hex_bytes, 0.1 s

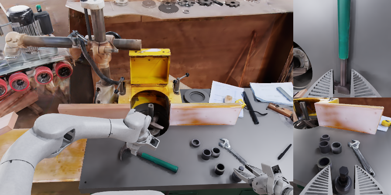R 439 947 575, -29 58 76, 94 0 35, 52. L -35 975 700, -4 95 31, -42 26 -87, 38. Camera 1030, 1 67 74, 100 -1 0

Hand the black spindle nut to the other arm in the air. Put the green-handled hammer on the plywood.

7EC7FB81E800800800964806809851800800800AC3
